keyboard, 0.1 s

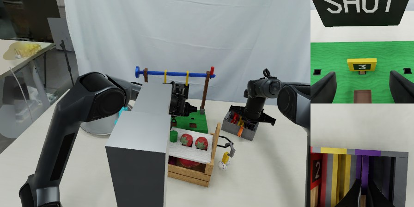R 386 521 617, 17 95 27, 83 0 -55, 5. L 80 467 652, 9 63 77, 99 0 -11, 61. Camera 566, 0 56 83, 100 0 0

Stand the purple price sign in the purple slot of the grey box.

R> r1 z13
